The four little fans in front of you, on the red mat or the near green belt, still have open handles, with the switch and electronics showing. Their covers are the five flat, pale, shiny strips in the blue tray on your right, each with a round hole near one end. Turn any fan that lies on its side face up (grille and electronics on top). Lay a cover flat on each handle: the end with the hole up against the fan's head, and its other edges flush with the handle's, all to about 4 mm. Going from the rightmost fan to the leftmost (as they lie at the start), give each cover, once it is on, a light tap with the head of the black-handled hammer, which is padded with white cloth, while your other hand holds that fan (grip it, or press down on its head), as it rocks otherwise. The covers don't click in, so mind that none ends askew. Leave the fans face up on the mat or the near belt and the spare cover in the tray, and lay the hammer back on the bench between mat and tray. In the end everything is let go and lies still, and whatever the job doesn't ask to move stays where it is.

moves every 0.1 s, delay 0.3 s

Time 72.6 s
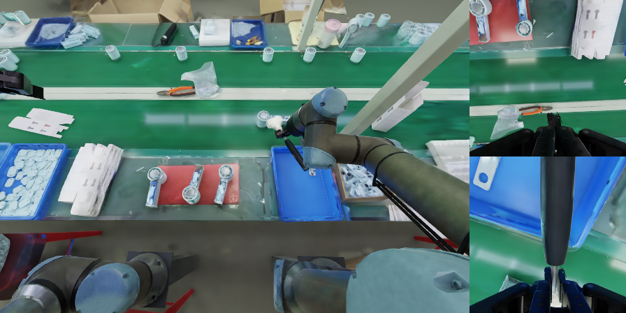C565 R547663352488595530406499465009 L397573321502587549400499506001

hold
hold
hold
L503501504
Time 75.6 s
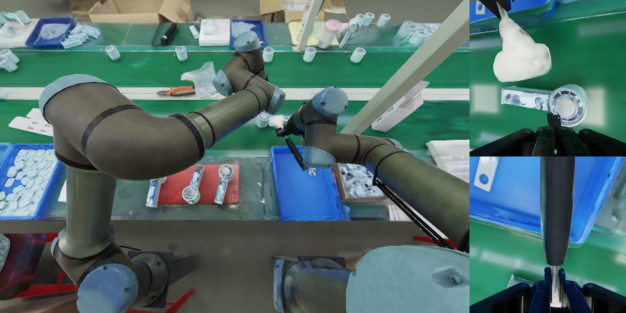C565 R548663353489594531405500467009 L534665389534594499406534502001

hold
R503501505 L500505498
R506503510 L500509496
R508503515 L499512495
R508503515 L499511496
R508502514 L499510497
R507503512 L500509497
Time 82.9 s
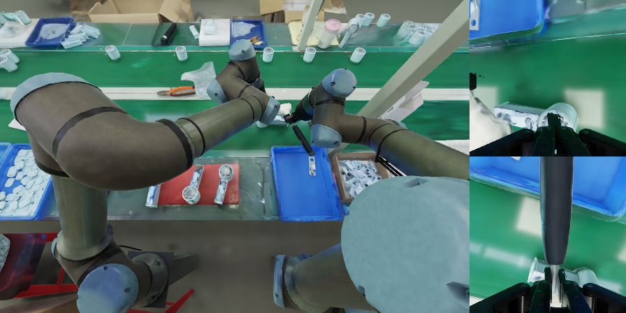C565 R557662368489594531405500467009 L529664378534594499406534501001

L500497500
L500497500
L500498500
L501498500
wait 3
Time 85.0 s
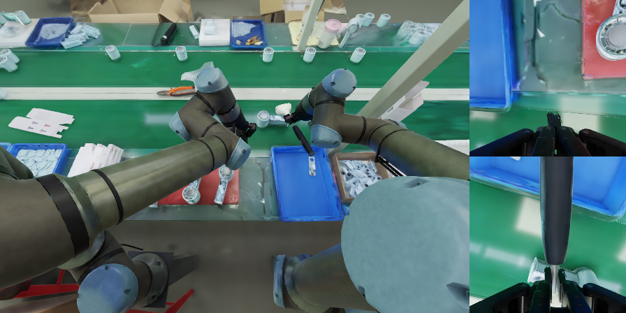C565 R557662368489594531405500467009 L503662334534594499406534502001

L478507472
L490504487
L497502497
hold
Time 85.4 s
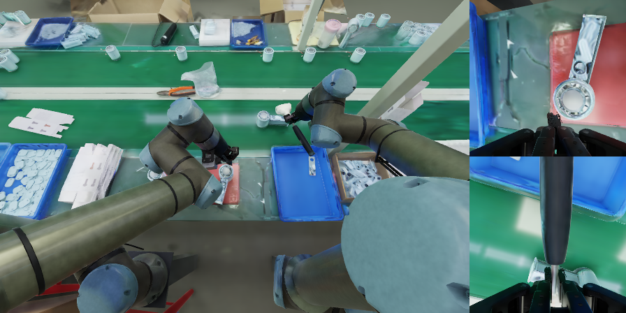C565 R557662368489594531405500467009 L492665319534594499406534502001

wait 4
R490496489500497500491
R463489459499488499491
R433482417498476499491
R415483383498468499491
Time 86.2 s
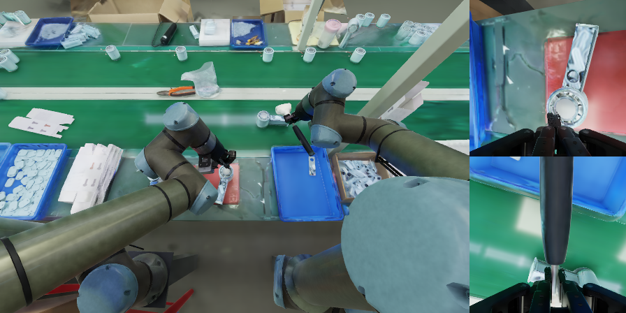C565 R557662367489594531406500467009 L492665319534594499406534502001

R444490417499478500491
R452497416500478500491
R461503420499479500491
R460505414499478500491
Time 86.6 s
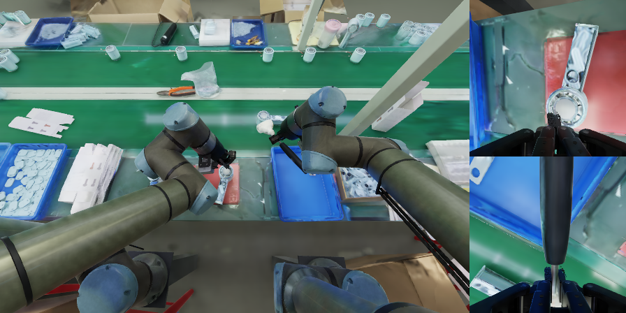C565 R532657333481595524421500438009 L492665319534594499406534502001

R483503461500490500491
R496501490
hold
hold
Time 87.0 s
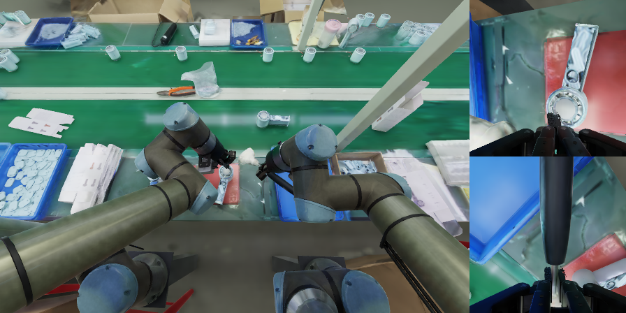C565 R521658310476595520435500424009 L492665319534594499406534502001

hold
R499502494499499500491 L500502499
R499503488 L500504498
R499503485500498500491 L500505498
R498502485 L501504498
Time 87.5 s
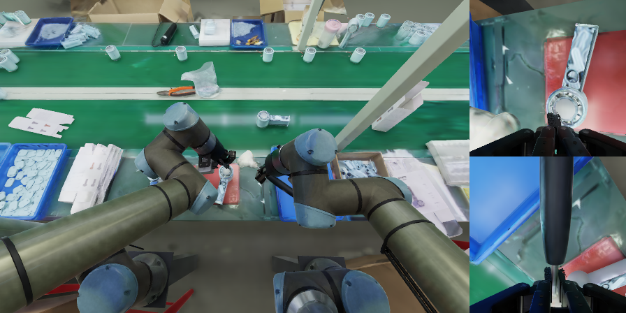C565 R521658310476595520435500424009 L492665319534594499406534502001

R498503485500497500491 L501504498
R498502486 L501504497
R497503486500497500491 L500505498
R496503485 L500505498
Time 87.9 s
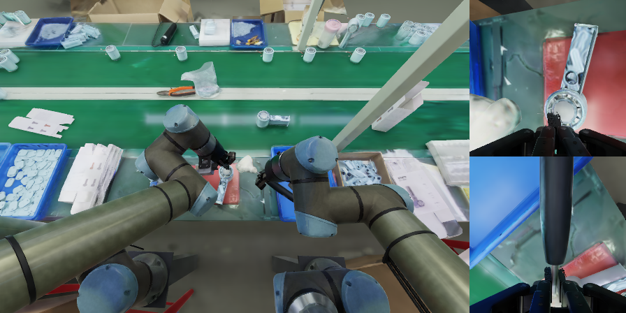C565 R521659304476595519437500423009 L492667318534594499406534502001

R496503487 L500504498
R495502488500498500491 L500504498
R494503488 L501504498
R494503488500497500491 L501504499
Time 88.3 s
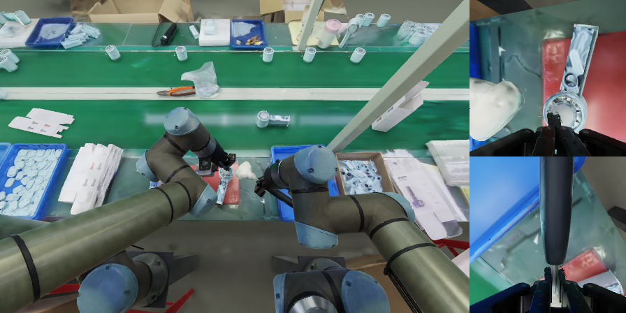C565 R519660299475595518439499421009 L491669317534594499406534502001

R493503489 L501503499
R491502490500498500491 L500503500
R491502491 L500502499
R491502493500498499491 L500502499
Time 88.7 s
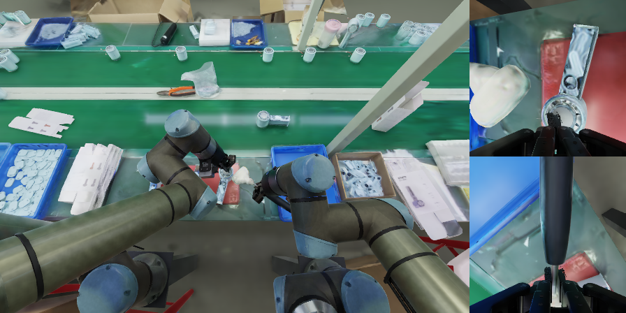C565 R517661295475595518441499419009 L492670317534594499406534502001

R489503493501498499491 L501502499
R488503492 L501502500
R489503494500498500491 L501502500
R489502495 L500502500
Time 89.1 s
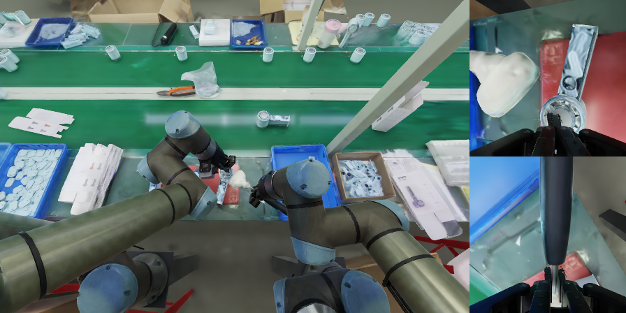C565 R514662292475595517443500418009 L491671317534594499406534502001

R488503496 L500502500
R490500497501499500491
R492501499 L500502500
R492500499500498500491
